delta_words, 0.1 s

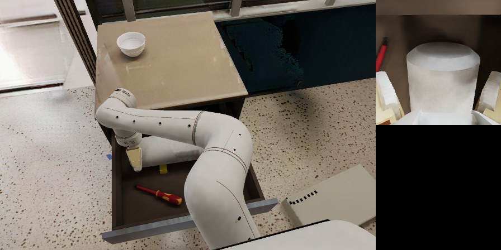R -201 794 423, 2 100 0, -19 1 98, 149. Camera 669, 0 82 57, 100 0 0

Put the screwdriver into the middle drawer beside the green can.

R right 4 up 50 near 14 tipaway 0 open 1
